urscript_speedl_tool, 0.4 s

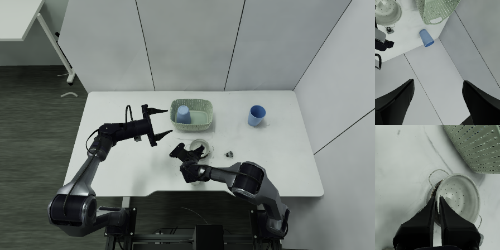R 13 962 372, 6 79 61, 65 -50 57, 6. L -89 718 410, 85 32 42, -22 -52 83, 72. Camera 1015, -1 88 48, 100 1 0

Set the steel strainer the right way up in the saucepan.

speedl(in_tool([0.000, -0.001, -0.001, 0.00, 0.01, 0.00]), a=5) # right
rq_move(204) # right
speedl(in_tool([0.000, 0.000, 0.000, 0.00, 0.00, 0.00]), a=5) # left
rq_move(70) # left
